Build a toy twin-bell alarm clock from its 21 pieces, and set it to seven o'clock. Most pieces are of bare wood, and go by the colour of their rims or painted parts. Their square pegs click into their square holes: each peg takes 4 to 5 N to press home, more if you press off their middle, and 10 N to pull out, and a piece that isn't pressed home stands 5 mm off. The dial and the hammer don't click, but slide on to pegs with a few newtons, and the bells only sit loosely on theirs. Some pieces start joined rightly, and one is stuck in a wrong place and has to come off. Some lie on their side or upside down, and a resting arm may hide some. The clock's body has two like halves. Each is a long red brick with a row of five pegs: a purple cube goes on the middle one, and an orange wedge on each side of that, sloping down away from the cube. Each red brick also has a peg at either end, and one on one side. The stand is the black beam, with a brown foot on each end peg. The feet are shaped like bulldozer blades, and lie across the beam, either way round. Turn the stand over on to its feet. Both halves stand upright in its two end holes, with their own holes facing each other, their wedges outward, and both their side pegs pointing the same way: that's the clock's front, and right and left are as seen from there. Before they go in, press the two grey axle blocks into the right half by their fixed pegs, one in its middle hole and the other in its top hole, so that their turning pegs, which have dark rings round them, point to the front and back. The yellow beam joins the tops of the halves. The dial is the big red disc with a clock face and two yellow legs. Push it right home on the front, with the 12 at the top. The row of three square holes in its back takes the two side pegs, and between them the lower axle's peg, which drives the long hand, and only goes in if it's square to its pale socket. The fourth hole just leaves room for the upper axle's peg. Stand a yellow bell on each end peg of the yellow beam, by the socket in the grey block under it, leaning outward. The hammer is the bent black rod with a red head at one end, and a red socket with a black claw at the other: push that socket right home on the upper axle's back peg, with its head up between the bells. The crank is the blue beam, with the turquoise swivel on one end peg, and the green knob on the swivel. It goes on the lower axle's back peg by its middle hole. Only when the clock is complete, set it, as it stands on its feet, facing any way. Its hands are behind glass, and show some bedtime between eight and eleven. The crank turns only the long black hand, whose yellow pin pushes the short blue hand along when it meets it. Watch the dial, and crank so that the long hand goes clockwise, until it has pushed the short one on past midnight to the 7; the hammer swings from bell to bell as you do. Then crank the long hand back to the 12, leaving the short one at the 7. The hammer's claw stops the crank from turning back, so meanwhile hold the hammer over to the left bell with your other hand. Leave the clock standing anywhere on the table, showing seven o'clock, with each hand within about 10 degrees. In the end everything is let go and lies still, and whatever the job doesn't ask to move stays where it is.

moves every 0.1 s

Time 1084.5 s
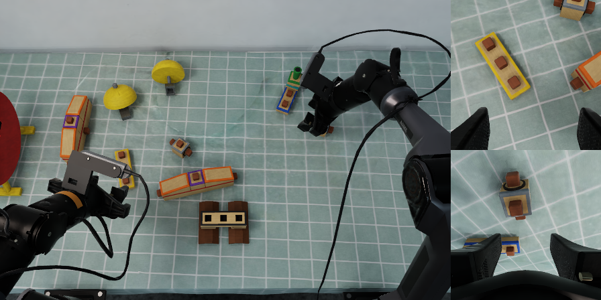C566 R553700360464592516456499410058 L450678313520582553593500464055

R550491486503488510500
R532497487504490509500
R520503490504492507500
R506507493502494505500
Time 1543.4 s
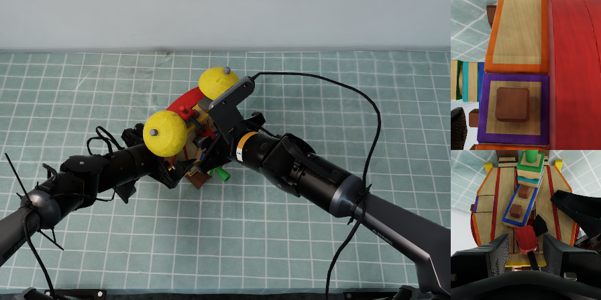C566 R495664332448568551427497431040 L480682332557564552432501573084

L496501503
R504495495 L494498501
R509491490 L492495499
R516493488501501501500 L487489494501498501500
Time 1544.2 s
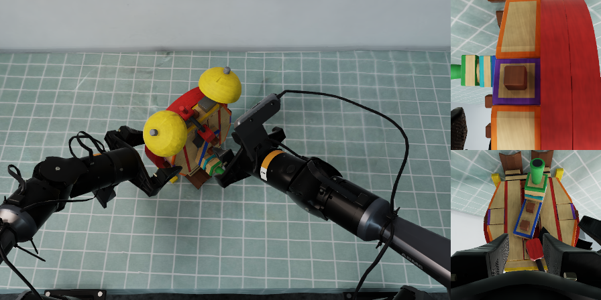C566 R504669327445562555425493434040 L473676326560565546439499580084

R514548482501500517500 L465492486505524511500
R511538476500498517500 L472483504512528510500
R508530474498497516500 L478476518517529508500
R502525478497497513500 L483470535521527507500
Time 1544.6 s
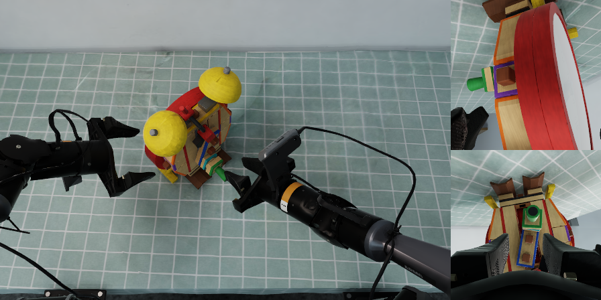C566 R508681320434551555428480433040 L464670326567566533468486594084

R499522483496498510500 L486467545524525506500
R496517491497499505500 L490469548524521505500
R495513498498499502500 L493473546523517504500
R497510499 L496478539519512503500
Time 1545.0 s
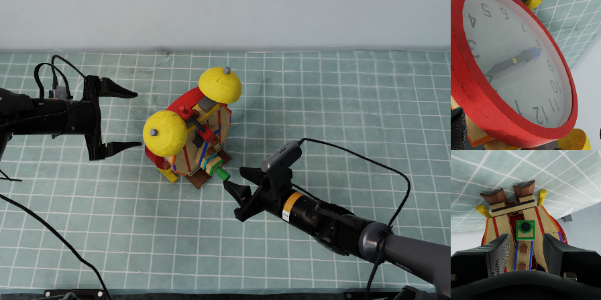C566 R507685318430548553431474432040 L462661340573562529494463593084

R498508498 L497481535516508502500
R499506499 L498485528512505501500
R499506498 L499488522510502500500
R500505498 L499492516507500499500
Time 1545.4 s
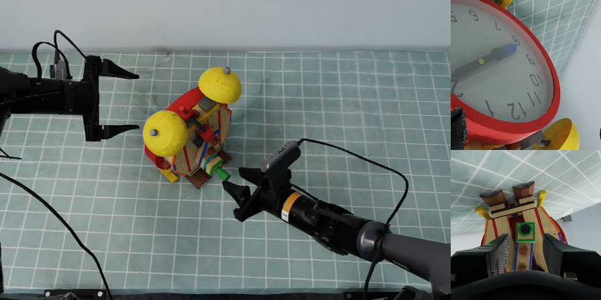C566 R507685318430548553431474432040 L462658346574560529503454589084

R500505498 L499494512505498499500
R500505498 L498495510504498499500
R500505498 L498495510504497499500
R500505498 L498495509503497499500
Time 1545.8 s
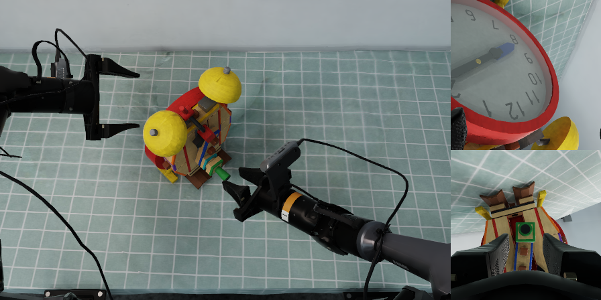C566 R507685318430548553431474432040 L462658346575560529503453588084

R500505498 L498495510503497499500
R500505498 L498495510503497499500
R500505498 L497495510503497499500
R500505498 L497495509503497499500
R500504498 L498495509503497500500
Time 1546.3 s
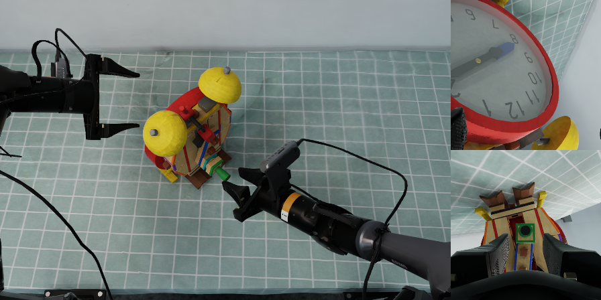C566 R507686318430548553431474432040 L462658346575559529504453588084

R500503499 L498495509503497500500
R501503499 L498496510503496499500
R501502499 L498496509503496499500
R500502498 L498496509503497500500
R500502498 L498496509503497500500
R500502499 L498496509503496500500
R501502499 L498496509503496500500
R501502499 L498496509503497500500
R500502498 L497496509503496499500
R500502498 L497496509503496499500
R500502498 L498496509503497500500
R501502499 L498496509503497500500
R501502499 L498496509503496500500
R501502499 L498496509503496500500
R500502498 L498496509503497500500
R500502498 L497496509503496500500
R500502498 L497496509503496500500
R501502499 L498496509503497499500
R501502499 L498496509503497499500
R501502499 L498496509503496500500
R498503500 L498496509503496500500
R495504501 L498496509503497500500
R493505502 L497496509503496500500
R492503504 L498496509503496500500
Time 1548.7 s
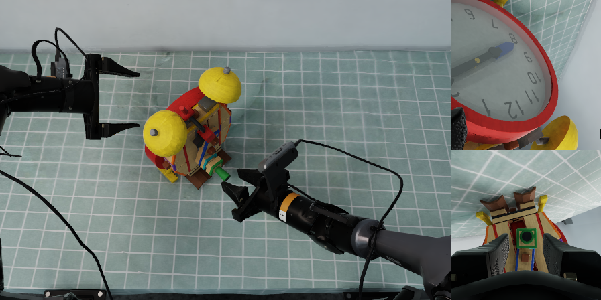C566 R506688318430549552431474433040 L462658347575559529504453588084

R492500505 L498496509503497500500
R492500505 L498496509503496500500
R492501505 L498496509503496500500
R492502506 L498496509503496500500
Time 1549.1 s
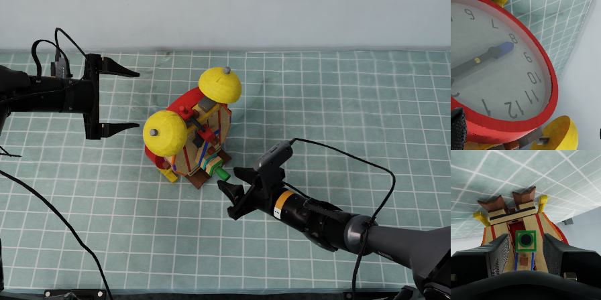C566 R504689319430549552431474433040 L462658347575559529504453588084

R492501506 L497496509503496500500
R492501506 L497496509503496500500
R492501505 L498496508503497499500
R493501505 L498496508503497499500
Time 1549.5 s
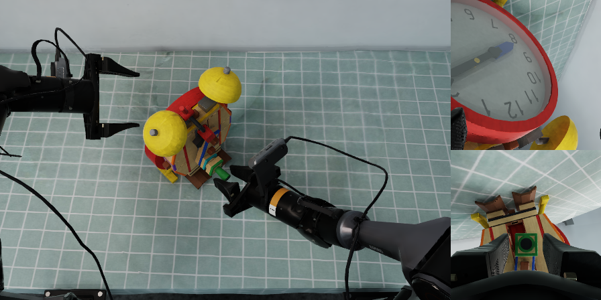C566 R502690321430549552431474433040 L462658347575559529503453588084

R494501504 L498496508503497500500
R494500504 L498497508503497500500
R495499503 L498497507503497500500
R497499502 L498497507503497500500
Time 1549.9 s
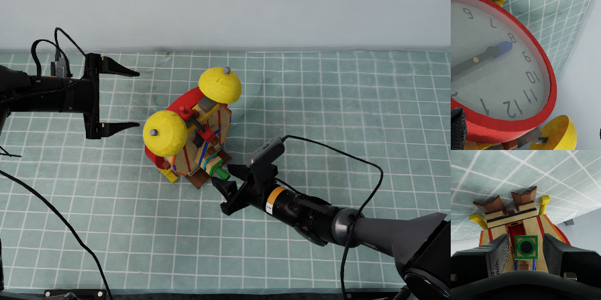C566 R501691322430549552431474433040 L462657347575559529503453588084

R498498501 L498497507503498500500
R498498501 L498497507502498500500
R498499501 L498497507503498500500
R498498501 L498497508503497500500
R498498501 L498497508503497500500
R498498501 L498497508503497500500
R498498501 L498497507503497500500
R498498501 L498497507502497500500
R498499501 L498497506
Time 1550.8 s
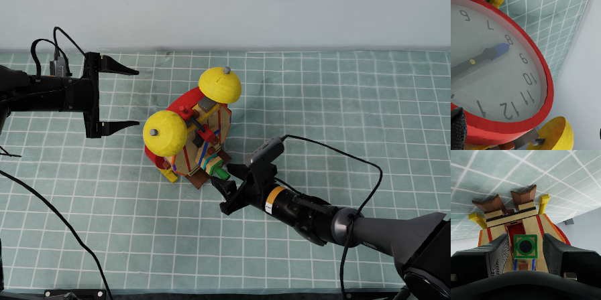C566 R501690322430549552431473433040 L462657348575559531502452588084

L499497505
L499497504
L499498504
L499498505
L499497504
L499497504
L499497504
L499497505
L499498505
L499498504
L499497503
L499497503
L499498503
L499498503
R500500500499500500495 L499497504
R500500500499500500495 L499498503
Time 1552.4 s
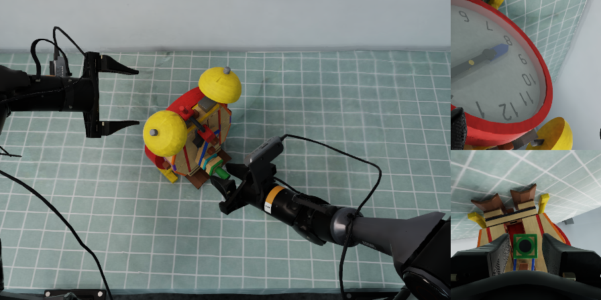C566 R500690322430548553431473433038 L462657348575559531502452588084

R500500499499500500490 L499498503
R501501499499500500490 L499498503
R501501499499500500490 L499498503
R501501499499500500490 L499498503
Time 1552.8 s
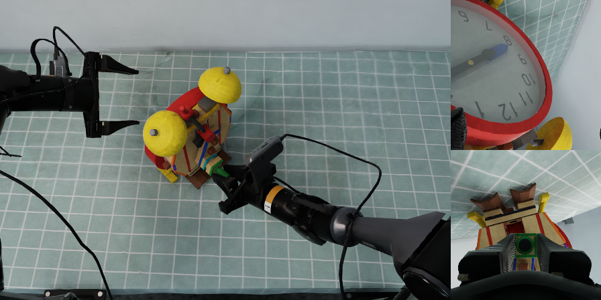C566 R500690322430548553431473433023 L462657348575559531502452588084

R500501498499500500490 L499498503
R500501498499500500490 L500498502
R500501498499500500491 L500498501
R501501499499500500492
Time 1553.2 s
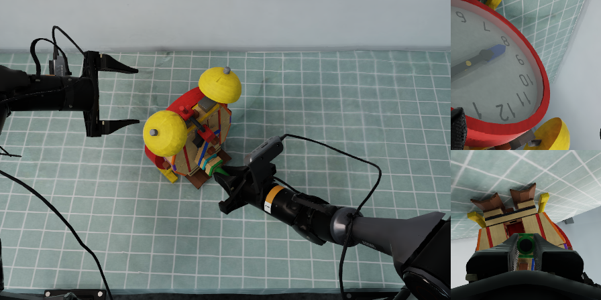C566 R500690322430548553431473433016 L462657348575559532501451587084

R501501499499500500495
R501501499499500500495
R501501499499500500505
hold
R500501498
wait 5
R503501501
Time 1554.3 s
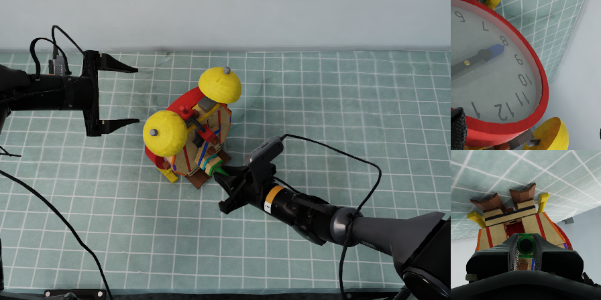C566 R500690322430548552431473433016 L462657348575559532501451587084

R504502502
R505502504
R507502506
R509502507
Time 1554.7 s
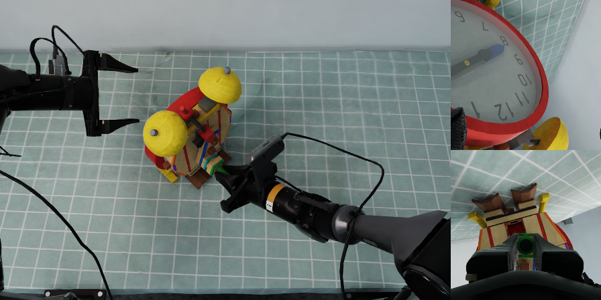C566 R501690323429549551432473432016 L462657348575558532501451587084

R507502506
R507501507
R508500508501501500500
R509499509
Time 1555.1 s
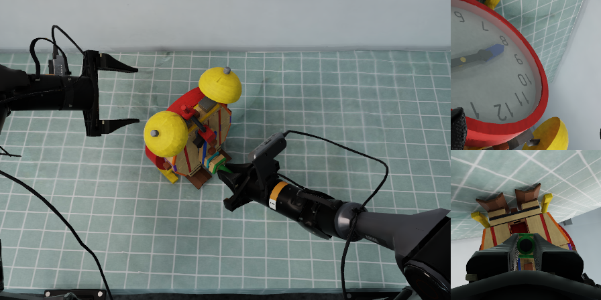C566 R502691324429549551433474431016 L462657348575558532501451587084

R508499508
R508497509
R509496509
R509494510
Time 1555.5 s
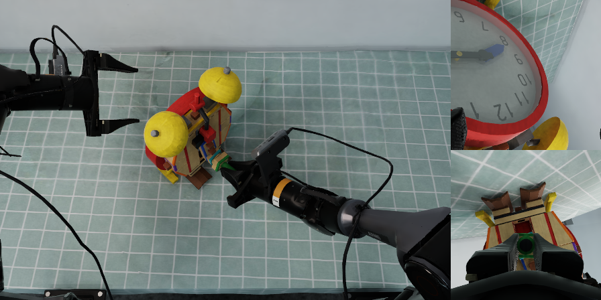C566 R504690325429549551432473431016 L462657348575558532501451587084

R508494509
R508493508
R507491508
R507490507
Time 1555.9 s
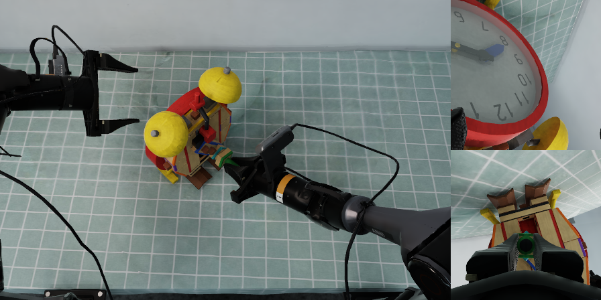C566 R505690327429549551432473432016 L462657348575558532501451587084

R506491506
R505490506
R505489505
R505487505
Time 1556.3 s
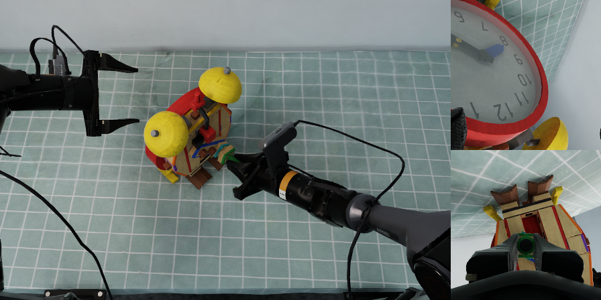C566 R507688328430550551431472433016 L462657348575558532501451587084

R504489505
R503488504
R502487504
R502485503
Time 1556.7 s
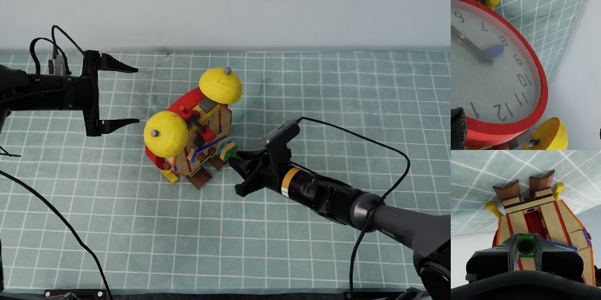C566 R508686329430550552431472433016 L462657348575558532501451587084

R501487502
R500487502
R499486501
R499485500
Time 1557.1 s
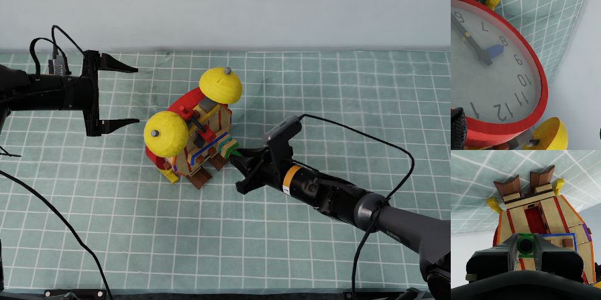C566 R508684329431550552430472434016 L462657348575558532501451587084

R499487500
R498487500
R497487499
R497486499
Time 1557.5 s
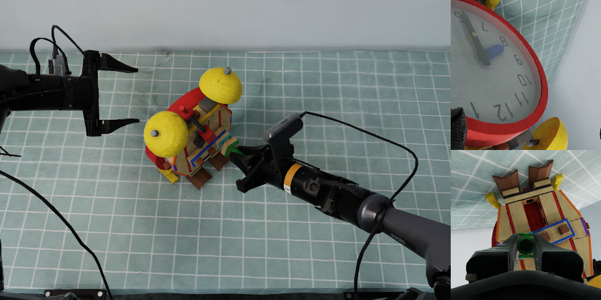C566 R508681330431549552430472434016 L462657348575558532501451587084

R497488499
R496488498
R496488497
R495487496
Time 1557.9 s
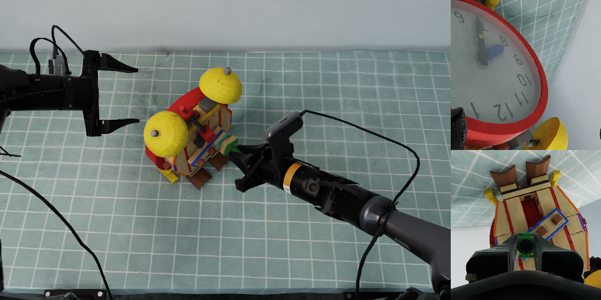C566 R508679329431549553430472434016 L462657348575558532501451587084

R495489497
R495491496
R494491495
R493490495
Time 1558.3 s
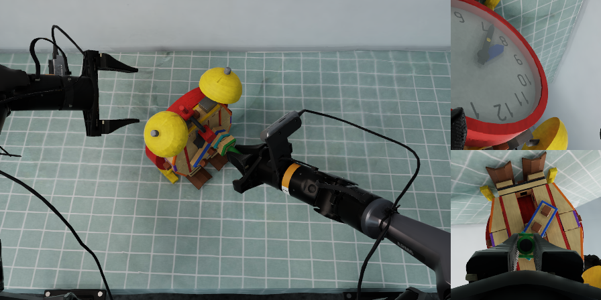C566 R506677328430549553431473433016 L462657348575558532501451587084

R494492496
R494494495
R493494494
R492494494
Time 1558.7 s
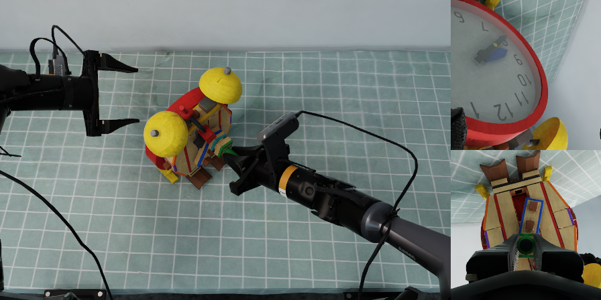C566 R505675326430549553431473433016 L462657348575558532501451587084

R494495495
R494496495
R494497495
R493497495
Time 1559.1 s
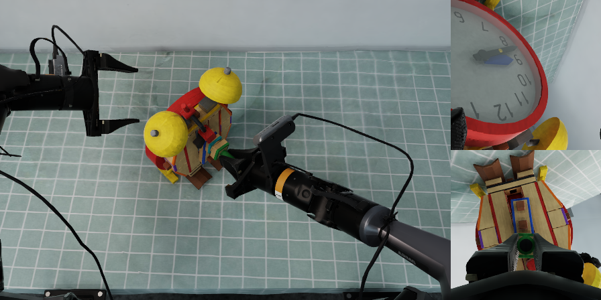C566 R503675325430548553431473433016 L462657348575558532501451587084

R494498496
R494498495
R493499494
R492499494
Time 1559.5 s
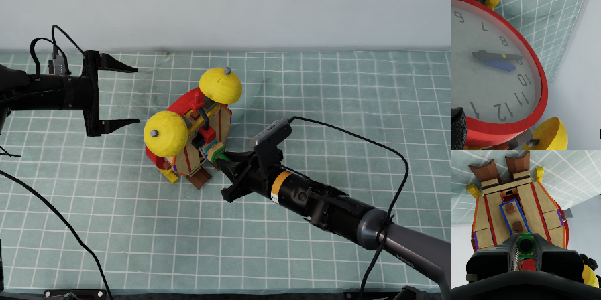C566 R501675323430549553431473433016 L462657348575558532501451587084

R493499494
R493500494
R493502494
R492502493
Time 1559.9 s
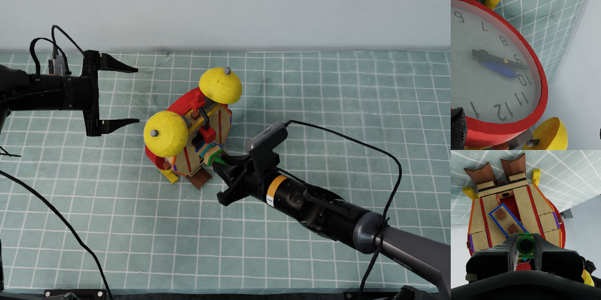C566 R500675322431549553430473434016 L462657348575558532501451587084

R494502495
R494503495
R494504495
R493505494
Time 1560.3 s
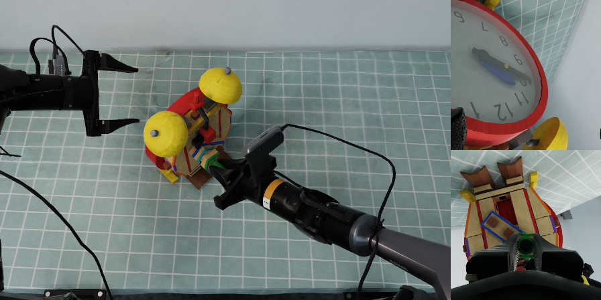C566 R498677320431549553430473434016 L462657348575558532501451587084

R495503495
R495504496
R495506496
R494507495
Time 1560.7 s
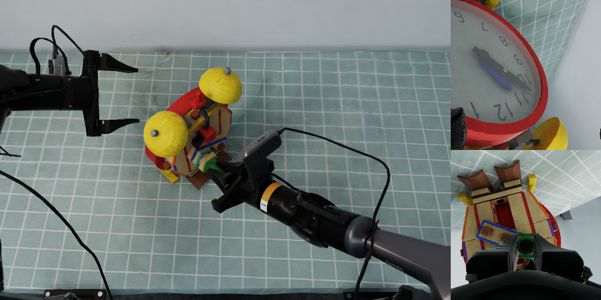C566 R497678319431549553430473434016 L462657348575558532501451587084

R495506496
R496506497
R497506498
R497508497
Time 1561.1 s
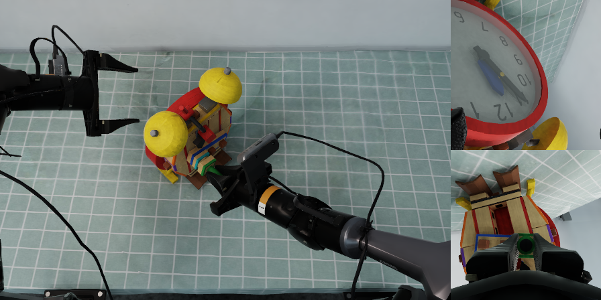C566 R497680319431549553430473434016 L462657348575558532501451587084

R497506498
R498506499
R498507499
R498509499
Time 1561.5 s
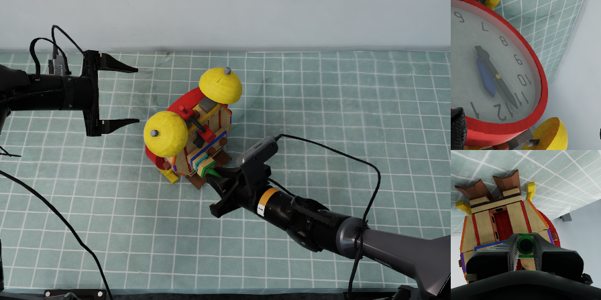C566 R497683319430549553430473434016 L462657348575558532501451587084

R499507499
R499507500
R500507501
R501509501
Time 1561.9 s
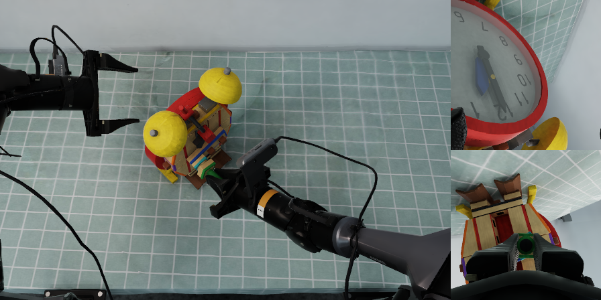C566 R496684319430548553430472434016 L462657348575558532501451587084

R501507501
R501508501
R502509502
R503509503
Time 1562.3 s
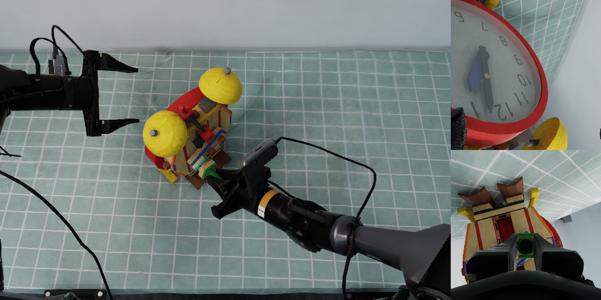C566 R497686319430548553431473433016 L462657348575558532501451587084

R502507502
R503507503
R504507504
R505508505
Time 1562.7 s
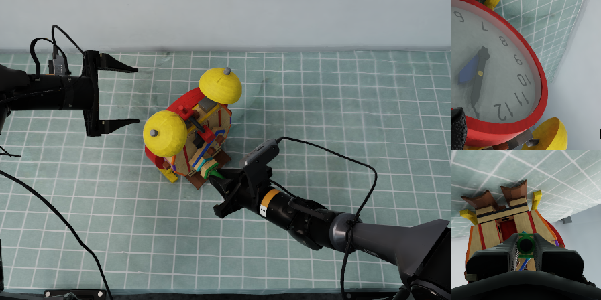C566 R498688320430548552431473433016 L462657348575558532501451587084

R504506504
R505505504
R506505505
R507506506
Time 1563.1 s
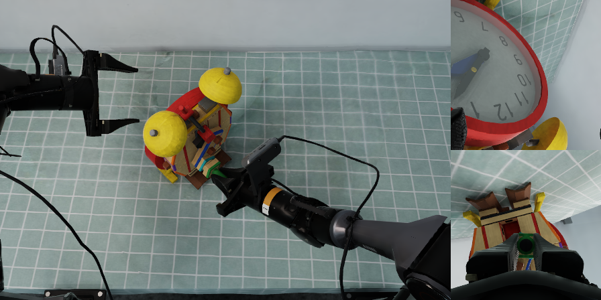C566 R499689321430548552432473432016 L462657348575558532501451587084

R507506506
R507504507
R508503507
R509503508
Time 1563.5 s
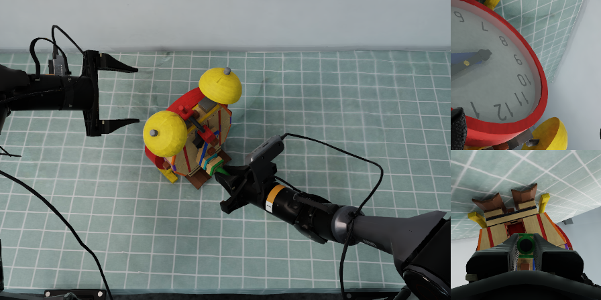C566 R501690323430548552432473432016 L462657348575558532501451587084

R507502506
R507501506
R507499507
R509499509
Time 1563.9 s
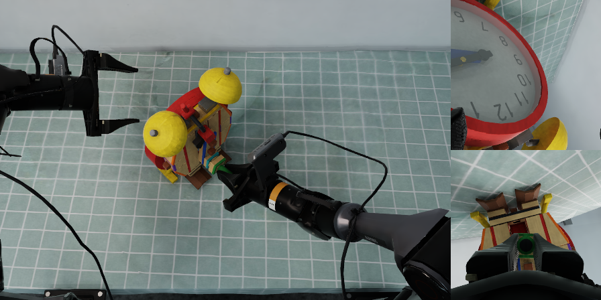C566 R502691324429548551432474431016 L462657348575558532501451587084

R508499509
R508497509
R508496509
R509495510
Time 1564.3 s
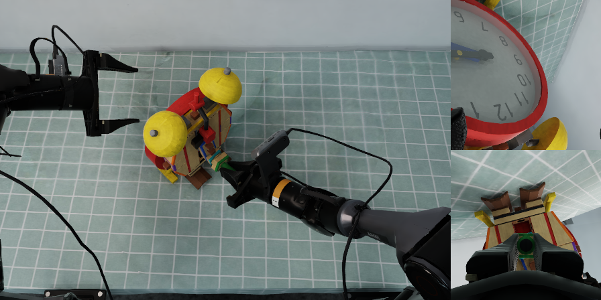C566 R503690325429549551432473432016 L462657348575558532501451587084

R508495509
R508493508
R508492508
R508491508
